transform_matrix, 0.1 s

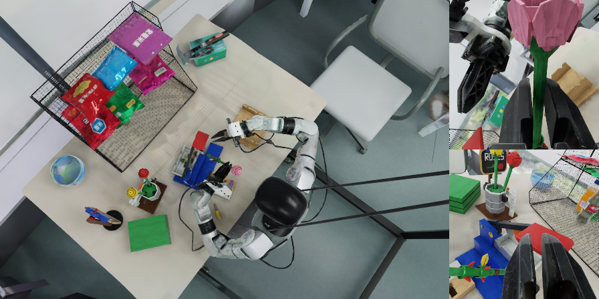R 339 -84 232, 58 78 -23, 82 -54 21, 8. L 240 -39 204, -4 -100 3, -67 0 -75, 9. Camera 93 189 1331, 17 -23 -96, -80 -60 0
right matrix: -0.044 0.816 0.576 0.339 0.311 -0.536 0.785 -0.084 0.949 0.214 -0.230 0.232; gripper: 0.008
left matrix: -0.745 -0.666 -0.039 0.240 0.052 0.001 -0.999 -0.039 0.666 -0.746 0.034 0.204; gripper: 0.009

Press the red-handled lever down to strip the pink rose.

right matrix: 0.093 0.730 0.677 0.358 0.271 -0.673 0.689 -0.085 0.958 0.119 -0.260 0.235; gripper: 0.007
left matrix: -0.813 -0.581 -0.031 0.239 -0.056 0.132 -0.990 -0.041 0.579 -0.803 -0.140 0.190; gripper: 0.000
